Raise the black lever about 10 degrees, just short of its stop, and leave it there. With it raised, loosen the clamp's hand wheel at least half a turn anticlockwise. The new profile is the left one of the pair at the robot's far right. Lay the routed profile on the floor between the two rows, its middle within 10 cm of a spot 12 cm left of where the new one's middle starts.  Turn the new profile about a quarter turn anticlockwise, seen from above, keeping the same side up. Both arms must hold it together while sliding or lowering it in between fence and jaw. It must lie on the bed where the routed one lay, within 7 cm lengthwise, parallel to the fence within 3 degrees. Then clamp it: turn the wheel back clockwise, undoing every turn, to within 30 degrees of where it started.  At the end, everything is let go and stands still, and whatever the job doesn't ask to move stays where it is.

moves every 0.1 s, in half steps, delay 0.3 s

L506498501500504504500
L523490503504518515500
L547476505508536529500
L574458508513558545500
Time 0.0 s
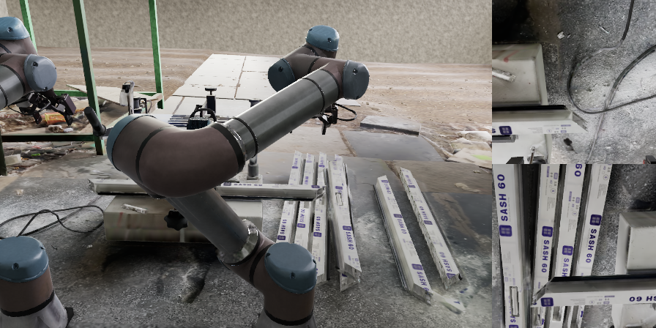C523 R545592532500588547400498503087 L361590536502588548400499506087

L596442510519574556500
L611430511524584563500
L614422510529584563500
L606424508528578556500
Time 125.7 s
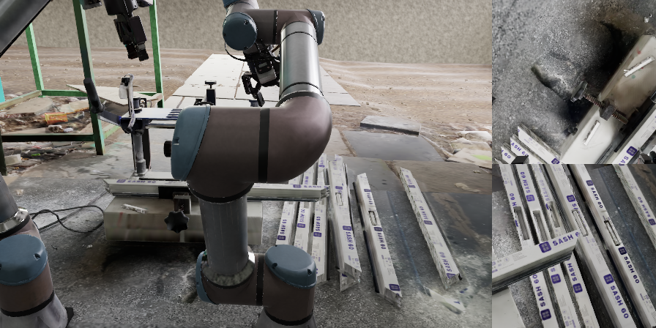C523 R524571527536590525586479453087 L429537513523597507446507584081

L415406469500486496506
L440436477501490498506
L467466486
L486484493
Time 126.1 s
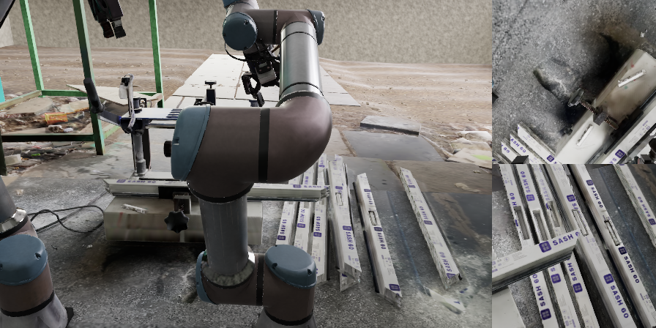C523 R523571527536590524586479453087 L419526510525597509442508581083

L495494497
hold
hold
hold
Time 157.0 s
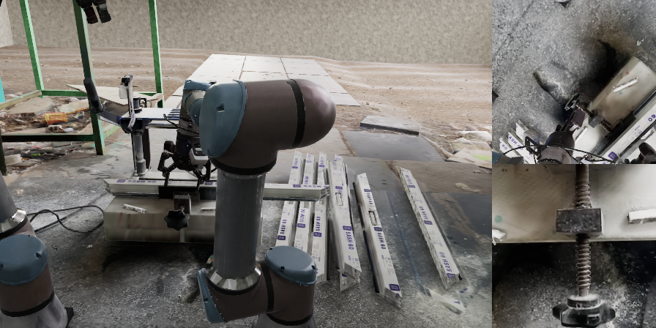C523 R454635520482598496598518498087 L413519507525596510439508579087

hold
hold
hold
hold
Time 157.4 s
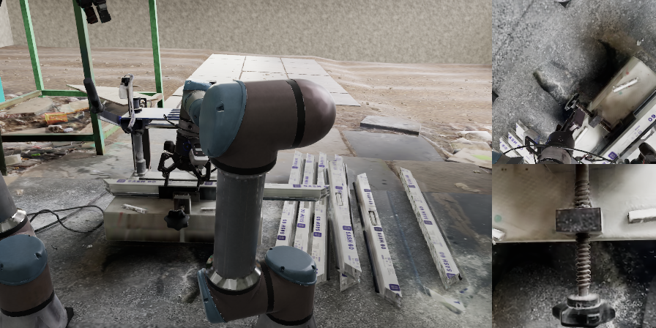C523 R454635520482598495598518498087 L413519507525596510439508579087

done
